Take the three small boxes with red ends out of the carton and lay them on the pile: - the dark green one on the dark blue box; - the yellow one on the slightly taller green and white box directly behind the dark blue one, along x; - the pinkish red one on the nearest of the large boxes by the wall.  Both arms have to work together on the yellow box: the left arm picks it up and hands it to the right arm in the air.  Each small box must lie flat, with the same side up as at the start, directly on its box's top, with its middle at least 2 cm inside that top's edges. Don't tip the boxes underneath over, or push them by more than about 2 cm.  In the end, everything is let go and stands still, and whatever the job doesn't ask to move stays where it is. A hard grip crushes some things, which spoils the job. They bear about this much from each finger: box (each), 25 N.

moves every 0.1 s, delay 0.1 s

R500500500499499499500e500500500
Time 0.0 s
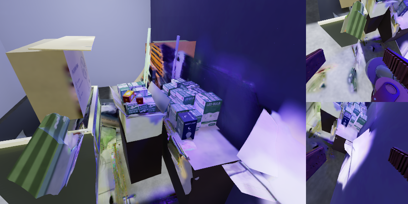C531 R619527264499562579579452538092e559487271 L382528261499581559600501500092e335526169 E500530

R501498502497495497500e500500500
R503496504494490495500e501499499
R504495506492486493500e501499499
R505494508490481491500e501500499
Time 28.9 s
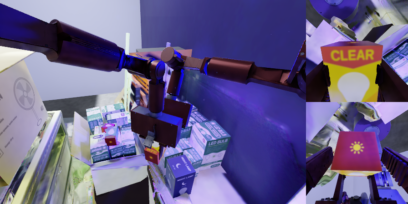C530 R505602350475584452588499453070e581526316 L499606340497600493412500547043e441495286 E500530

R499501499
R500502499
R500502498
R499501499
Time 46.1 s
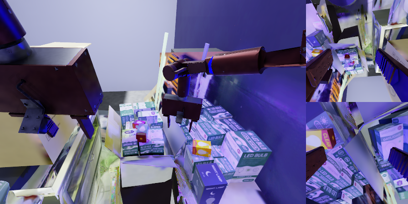C530 R528614380502600506405500531091e572509302 L456550302502597526400500506068e396465213 E500530

B502504521
B502504522
B502504522
B502504522
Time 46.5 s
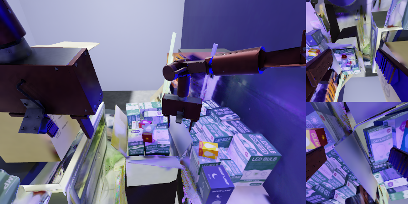C530 R531614384502600506405500531091e576509306 L460550305502597526400500506068e399465217 E500530

B502504521
B502504521
B502504521
B502504522
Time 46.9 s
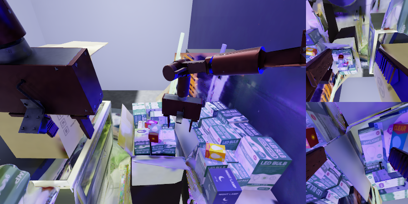C531 R533618385502600506405500530091e578513307 L462554306502597526400500506068e402469218 E500530

B502504522
B502504522
B502504522
B502504521
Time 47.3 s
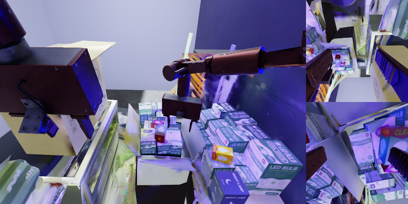C530 R524614382502600506405500531091e569509304 L453549304502597526400500506068e393465215 E500530

B502504521
B502504521
B502504521
B502503521
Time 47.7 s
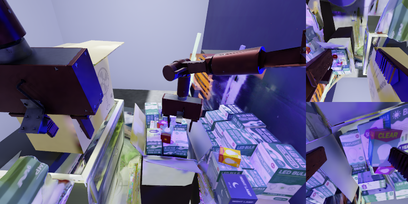C530 R532616386502600506405500531091e577511308 L460552308502597526400500506068e400467220 E500530

B502503522
B502504522
B502504522
B503504522
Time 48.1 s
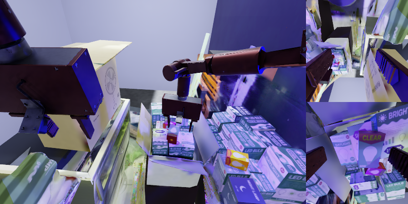C531 R529617381502600506404500529091e576513304 L459553301501597526400500504068e401468212 E500530

B502503516
B502502510
B501501505
hold
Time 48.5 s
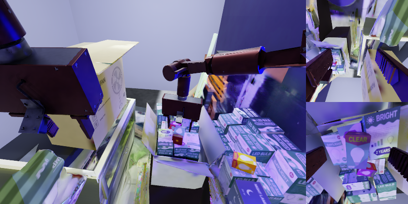C531 R530617381502600506404500529091e576513304 L460553302501597526400500505068e401468212 E500530

hold
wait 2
R501505503500502499495
R502510506500503499495
R502508504500501500495e508511509
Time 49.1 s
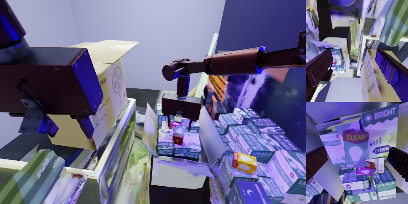C531 R530618382503600507405500531088e576514304 L460553302501597526400500505068e401468212 E500530

R502508504500501500495e512512510
R503511506500502500495
R502509504500502500495
R501508502500501500495
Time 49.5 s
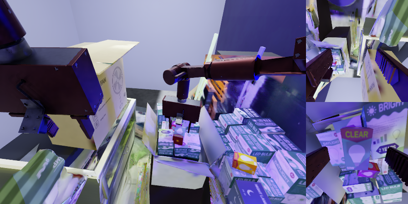C531 R532622384503600506406501533081e579518307 L460553302501597526400500505068e401468212 E500530

R500510502500500500495e509512508
R501512502500500500495e511514509
R501513501499500500495
R500512501500500500495
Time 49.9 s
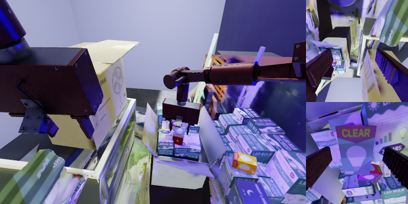C531 R532626385503600507406501534074e581522310 L460553302501597526400500505068e401468212 E500530

R501512502
R501512502e508512507
R501512502e509514508
R501507501499500500495
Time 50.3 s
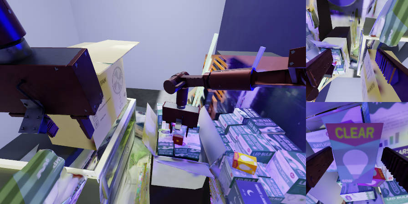C531 R532631386504600507406501534071e582525312 L460553302501597526400500505068e401468212 E500530

R500502500500500500495
R500500500500500500495
R500500499500500500495
R500500500500500500495
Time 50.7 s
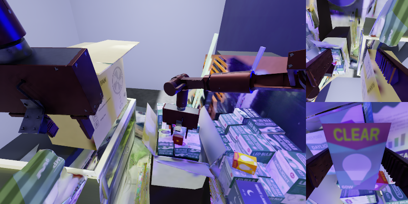C531 R532633386504600507406501534064e583527313 L460553302501597526400500505068e401468212 E500530

R500501500500500500495
R500500500500500500495
R500500500500500500495
R500500500500500500495
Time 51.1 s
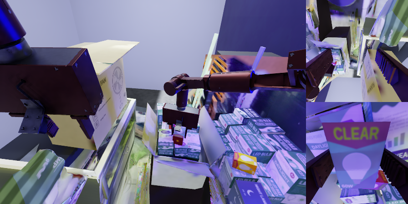C531 R532632386504600507406501534057e583527313 L460553302501597526400500505068e401468212 E500530

R500500500500500500495
R500500500500500500495
R500500500500500500495
R500500500500500500495
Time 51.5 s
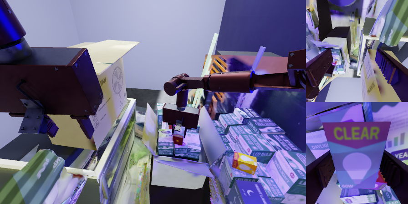C531 R532632386504600507406501534050e583527313 L460553302501597526400500505068e401468212 E500530

R500500500500500500495
R500500500500500500495
R500500500500500500495
R500486500500500500507
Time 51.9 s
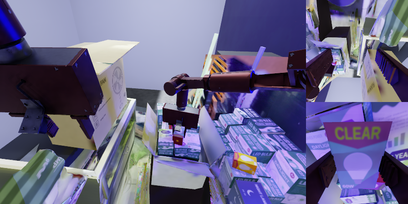C531 R532632386504600507406501534047e583526312 L460553302501597526400500505068e401468212 E500530

R500472500
R500468487
R500472472
R500472467e521468485
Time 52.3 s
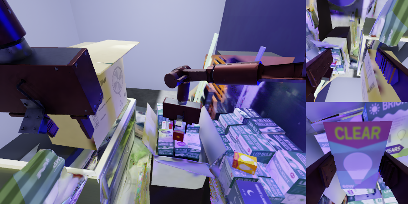C531 R533619385504600506407502536047e584517312 L459550306502597526400500506068e399465218 E500530

R500472468e521471484
R501472468
R501472467
R500483481
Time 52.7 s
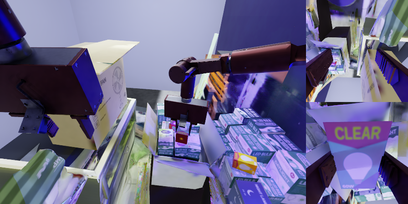C531 R533608371504600506407502536047e591505306 L459550306502597526400500506068e399465218 E500530

R500494496
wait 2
B498502495
B495503489
B492505484
B489506482
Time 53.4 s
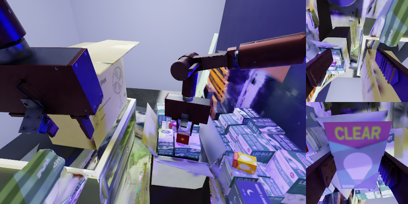C531 R533605367504600506407501536047e593501302 L460550306502597526400500507068e399465218 E500530

B488506480
B487506479
B487506479
B487506479
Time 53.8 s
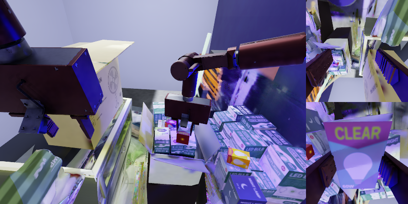C531 R535608367504600506406501535047e595503302 L461552305502597526400500506068e401467217 E500530

B488507479
B488507479
B488507479
B491505484
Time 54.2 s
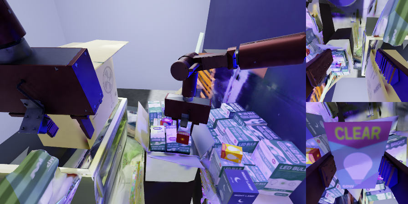C530 R532607365504600506407501536047e591502300 L458551305502597526400500507068e397467217 E500530

B494503490
B497502494
hold
hold
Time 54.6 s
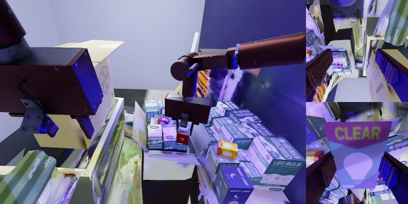C530 R533606367504600506407501536047e593502301 L459551305502597526400500507068e398466217 E500530

hold
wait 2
R502504497e499498498
R509515488497499499500e496493494
R520528477494499499500e490487489
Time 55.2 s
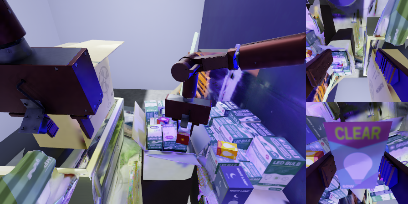C530 R534608366504600506407502536047e592501300 L459551305502597526400500507068e398466217 E500530

R532536469493501499500e486481482
R546537466494505499500e483478477
R558533466496509499500e481476473
R566526469499514500500e479477470
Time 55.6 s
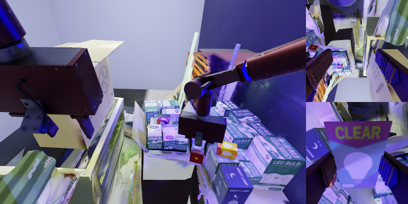C530 R550622353505600496408506539047e586493293 L459551305502597526400500507068e398466217 E500530

R570517474502517500500e478479470
R570508479505518499500e479482471
R563501484507518499500e482486474
R549497489507515499500e486490480
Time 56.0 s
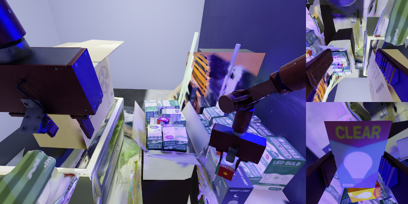C530 R578629342504600499420504560047e578485282 L459551306502597526400500507068e398466217 E500530

R530497494505509499500e492494488
R512498498502503499500e497498495
R502499499
hold
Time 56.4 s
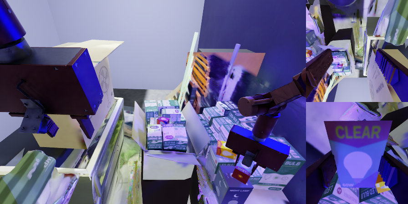C530 R588628339505600504427501568047e575483277 L459551306502597526400500507068e399466217 E500530

hold
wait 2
R501505502
R501509504
R500510504
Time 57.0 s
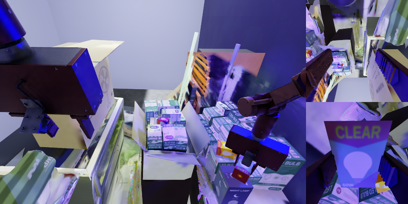C530 R588629340505600504427501568047e575483277 L459551306502597526400500507068e398466217 E500530

R500510504e512504510
R501510504e515504510
R501510504
R501510504
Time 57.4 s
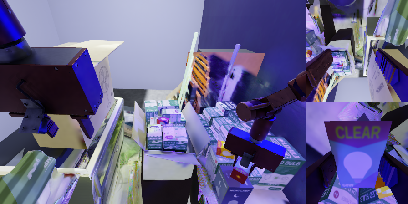C530 R589633341506600504427501568047e578485281 L459551305502597526400500507068e398466217 E500530

R500510504
R500510504e509505509
R501510504e511505509
R500512502
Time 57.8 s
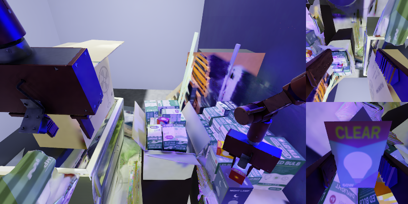C530 R589637343506600504427501568047e580488285 L459551305502597526400500507068e398466217 E500530

R500514500
R500509500
R500506500
R501506500e508502504
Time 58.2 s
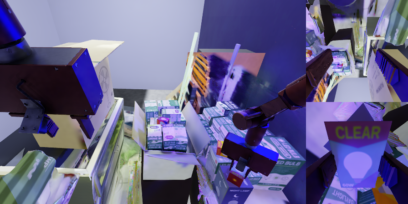C530 R589641344505600504427501568047e581490288 L459551305502597526400500507068e398466217 E500530

R500504500500500500523e509501503
R499501499500500500523
R500500500500500500508
hold
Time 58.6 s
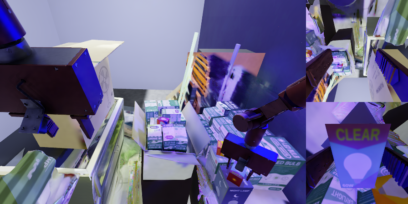C530 R589642344506600505427501568069e583490288 L459551305502597526400500507068e398466217 E500530

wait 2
R500483499
R500465500
R500461502501500500522
R500465501501500500522
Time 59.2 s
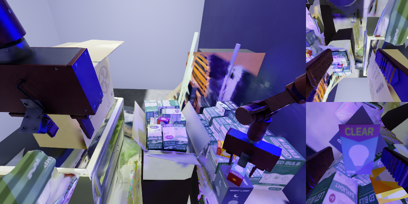C530 R589634344506600504427501568077e584486284 L459551305502597526400500507068e398466217 E500530

R500467500500500500506e514485480
R500467501e516486481
R500481501
R500494501
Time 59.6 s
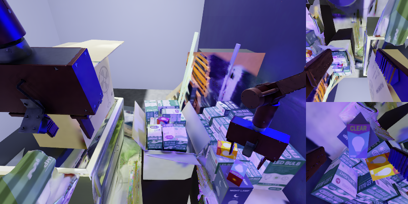C530 R589621344506600505427501568092e588480276 L459551305502597526400500507068e399466217 E500530

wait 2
B502501506
B504500511
B507500516
B509500518
B511500520
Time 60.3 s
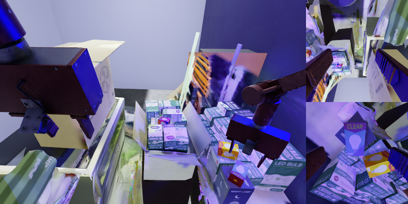C530 R589620345505600505426501568092e589480276 L459551306502597526400500506068e399466217 E500530

B511500521
B511499521
B511499521
B511499521
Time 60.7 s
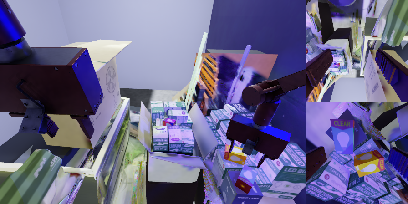C530 R588621347505600505426501567092e588481277 L458552306502597526400500506068e398467218 E500530

B511499520
B511500521
B511500521
B511500521
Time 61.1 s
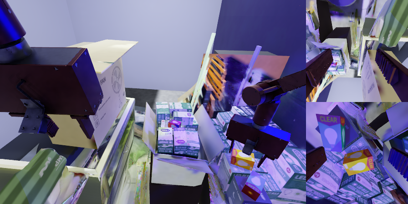C530 R586618346505600505426501567092e587478277 L457549306501597526400500506068e397464217 E500530

B512499521
B512499520
B512499520
B511499521
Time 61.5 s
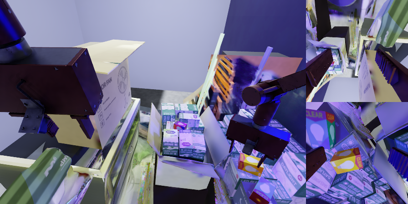C531 R589621346505600505426501567092e590481277 L460552305501597526400500505068e400467216 E500530

B511500521
B511500521
B508500515
B506500510
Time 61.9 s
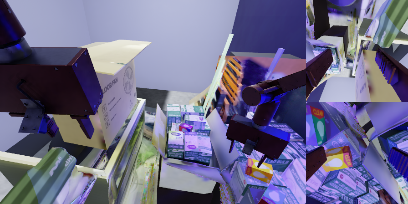C530 R588618346505600505426501568092e588478277 L458549306502597526400500506068e398464218 E500530

B503500505
hold
hold
hold
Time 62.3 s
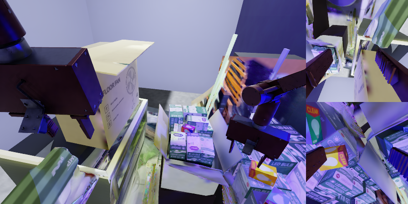C530 R591621344505600505426501568092e591481276 L462552305502597526400500506068e401467216 E500530

hold
R498500503e501501502
R492500514500498499500e499505509
R484501528501495498500e496511517
R476501540502493497500e493517524
R469501548502493496500e491522530
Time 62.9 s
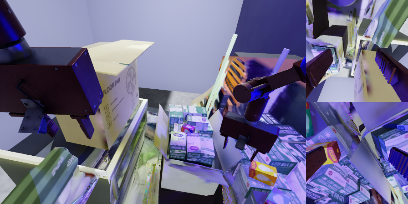C530 R586621353507600506423501564092e590484280 L462552305502597526400500506068e401467216 E500530

R464502553502493495500e490528534
R460503556503493496500e490532535
R457502556505494496500e489535534
R457502554505495496500e489537532
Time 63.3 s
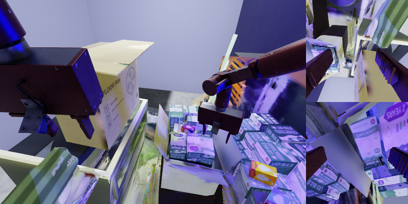C530 R571621376513598512418504557092e586496294 L462552305502597526400500506068e401467216 E500530

R459502549505497497500e489539530
R465501543505500499500e490537526
R471501537505501499500e491534521
R478501529504502499500e492529516
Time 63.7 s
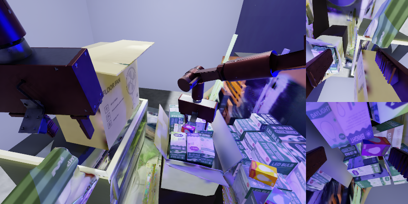C530 R554620398517596521417502555092e582512306 L462552305502597526400500506068e401467216 E500530

R484501520503502500500e494522511
R491501511e497512506
R497501504e499504502
hold
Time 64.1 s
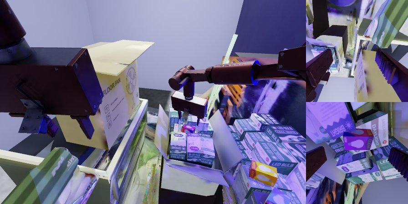C530 R550621404517596524418501557092e580519310 L462552305502597526400500506068e401467216 E500530

hold
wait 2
R501505502501500500495
R503511504501501500495
R504513504500502500495
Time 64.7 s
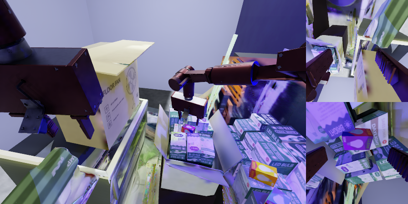C530 R550622404517596524418500557088e580520310 L462552305502597526400500506068e401467216 E500530

R503514503500501500495e509515509
R503513504500501500495e512516510
R504513504499501500495
R503513503500501500495
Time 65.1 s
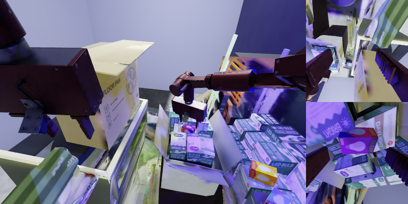C530 R551628406518596524419501558081e582526313 L462552305502597526400500506068e401467216 E500530

R501513502500501500495
R501511502e507512506
R501512501e510513506
R502512501
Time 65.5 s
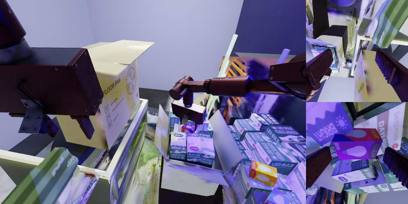C530 R552633407518595524419501559076e583530315 L462552305502597526400500506068e401467216 E500530

R501512501
R501512501
R501512502
R501507501500500500495e506508503
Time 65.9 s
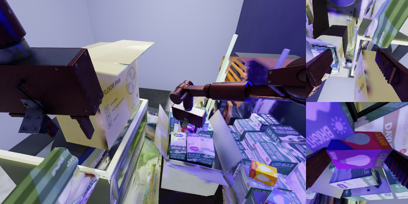C530 R553638407518596523419501559076e584534317 L462552305502597526400500506068e401467216 E500530

R500502500500500500495e507505502
R500500500500500500495
R500500500500500500495
R500500500500500500495
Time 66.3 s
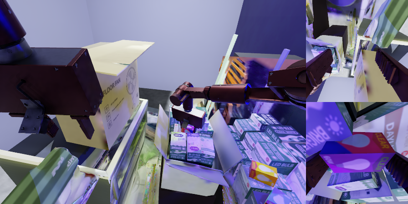C530 R552639407518596523419501559069e586536317 L462552305502597526400500506068e401467216 E500530

R501499500500500500495
R500499500500500500495
R500500500500500500495
R500500500500500500495
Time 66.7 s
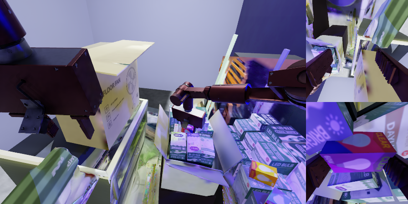C530 R553639407518596523419501559062e586536317 L462552305502597526400500506068e401467216 E500530

R500500500500500500495
R500500500500500500495
R500500500500500500495
R500500500500500500495
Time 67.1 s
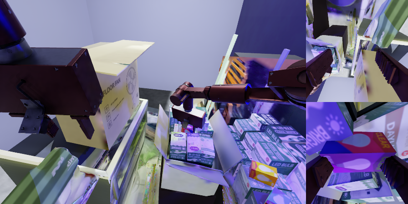C530 R553639407518596523419501559055e586536317 L462552305502597526400500506068e401467216 E500530

R500500500500500500495
R500500500500500500495
R500500500500500500495
R500485500500500500507
